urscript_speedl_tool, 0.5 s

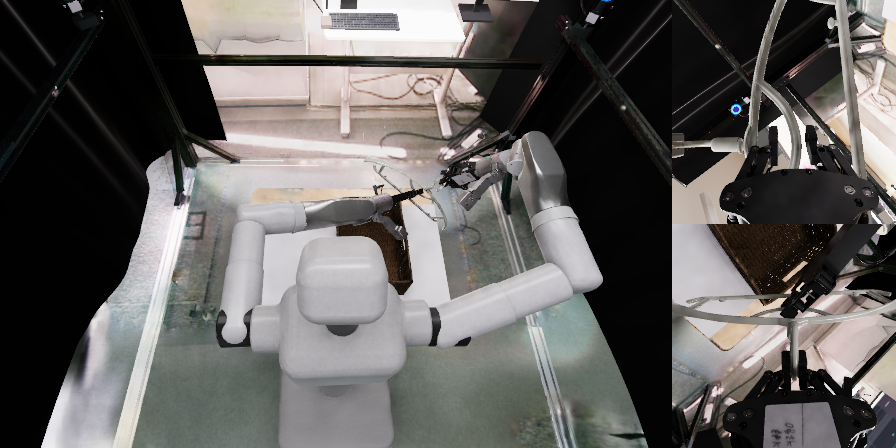R 364 891 653, -51 82 26, -76 -57 33, 6. L 300 988 679, 82 31 48, -49 81 32, 26. Camera 1276, 2 87 49, 100 -2 0

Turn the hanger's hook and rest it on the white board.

speedl(in_tool([0.000, -0.024, 0.001, 0.02, -0.04, 0.07]), a=5) # right
rq_move(255) # right
speedl(in_tool([-0.001, -0.001, -0.082, 0.00, 0.00, 0.01]), a=5) # left
rq_move(132) # left
